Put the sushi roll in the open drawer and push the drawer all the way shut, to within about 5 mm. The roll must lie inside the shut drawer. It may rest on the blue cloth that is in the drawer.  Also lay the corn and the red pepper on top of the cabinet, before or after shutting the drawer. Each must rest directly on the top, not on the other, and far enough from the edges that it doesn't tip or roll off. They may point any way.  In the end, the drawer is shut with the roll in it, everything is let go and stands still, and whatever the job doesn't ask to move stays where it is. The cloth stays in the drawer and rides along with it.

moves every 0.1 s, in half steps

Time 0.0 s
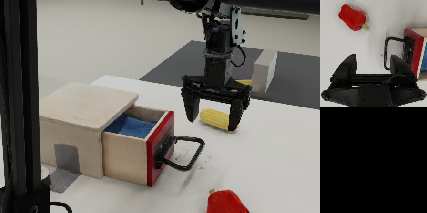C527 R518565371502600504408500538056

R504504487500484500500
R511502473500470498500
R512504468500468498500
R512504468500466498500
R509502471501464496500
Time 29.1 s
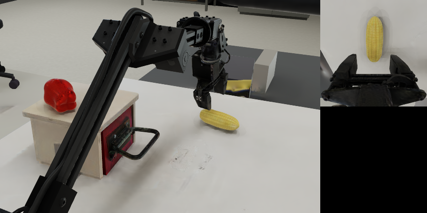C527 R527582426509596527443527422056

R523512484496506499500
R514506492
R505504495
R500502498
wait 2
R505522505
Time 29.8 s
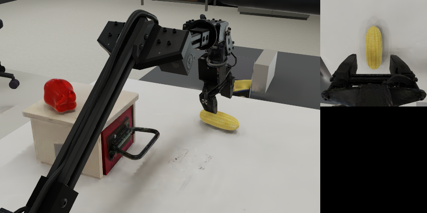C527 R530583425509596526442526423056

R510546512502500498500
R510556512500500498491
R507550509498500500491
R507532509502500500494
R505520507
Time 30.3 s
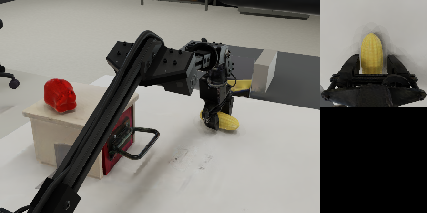C527 R531594427510596525442526423047

R503510507502500498472
R503500505502500498473
R501498504502500500485
R501498504502500500488
R500498502500500500488
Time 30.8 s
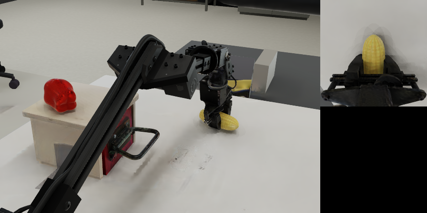C527 R531596427510596526442527423032

R500498502502500500488
R499478496
R492456486
R476440484498500502490
R464430486495498503490
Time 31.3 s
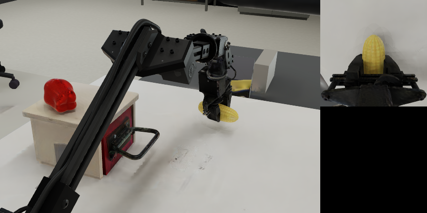C527 R530588425510596525441526423032

R473456491
R486486498
R488500500
R487502502
R489500502
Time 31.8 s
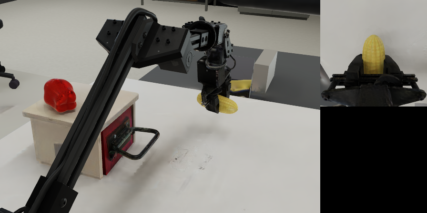C527 R529584424509597524441525423032

R490500500
R492502501
R494500501
hold
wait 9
R491480494500500502490
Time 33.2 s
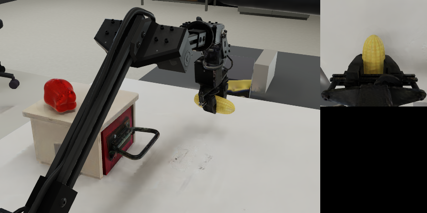C527 R527584424508597523441524422032

R482460485495500503490
R464450484495500503490
R452452486497500504490
R442462484495498503490
R440468484495498503490
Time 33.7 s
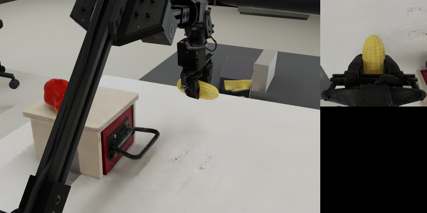C527 R516574419505598519441518422032

R438472485495498503490
R438476485493498503490
R438476485493496505490
R438478485495496505490
R438478485495498503490
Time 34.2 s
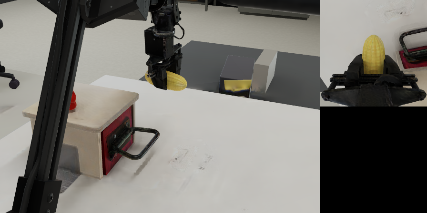C527 R501568416501599514441512420032

R438476485495498503490
R436478485495498505490
R436480485495498505490
R434484484495498505490
R431488486495498505490
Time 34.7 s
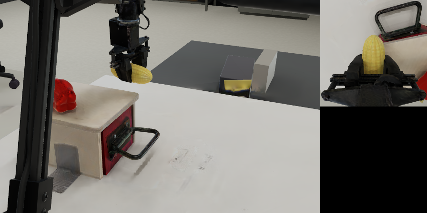C527 R484563412498600509442506419032

R459494493
R466504494
R463508492497500504490
R463508494
R474504500
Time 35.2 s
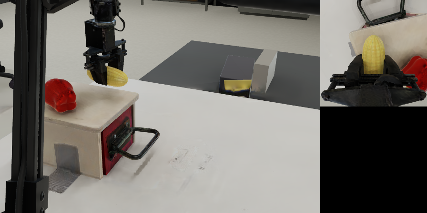C527 R474563410496600505443502418032

R488512500
R494520501
R496520499
R496516501
R494518501
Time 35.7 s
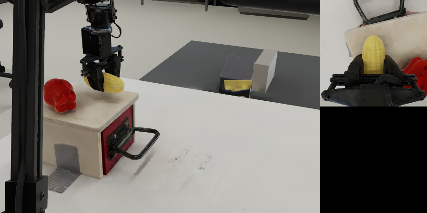C527 R473567409496600506442503418032

R494518501
R496520499498500502490
R496516501
R498512502498500502516
R498512502498500502516
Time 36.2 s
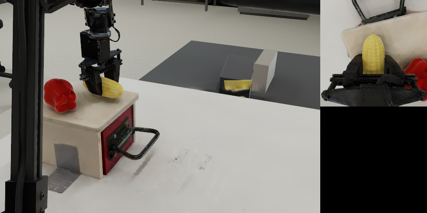C527 R473568409496600506442503418040

R498510502500500502511
R498506502
R498506502
R498506502
R498506502
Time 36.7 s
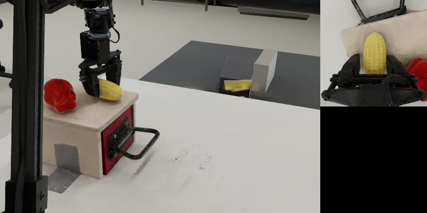C527 R472569409495600506442502418046

R500504500
hold
hold
hold
R500478500
R502454502502500498500
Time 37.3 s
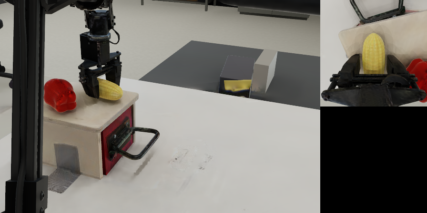C527 R472569409495600505442501418046

R506432501
R510416502504502499500
R508438501506502499500
R508470503506502499500
R506490501
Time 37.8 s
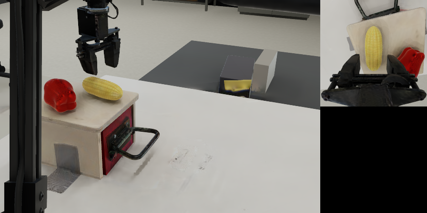C527 R472558409495600505443502418046

R506490501
R506492501
R506490501
R504494501
R504496501
R502496500
hold
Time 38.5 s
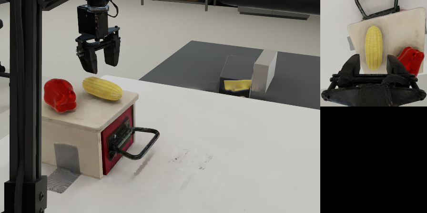C527 R472557409495600506443502418046

hold
hold
hold
hold
hold
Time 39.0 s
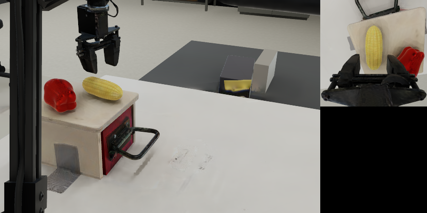C527 R472557409495600506443502418046

hold
hold
hold
hold
hold
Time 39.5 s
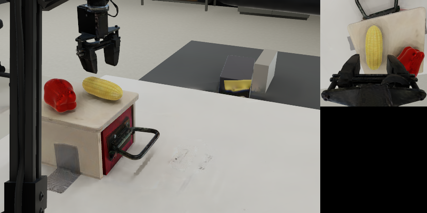C527 R472557409495600506443502418046

done
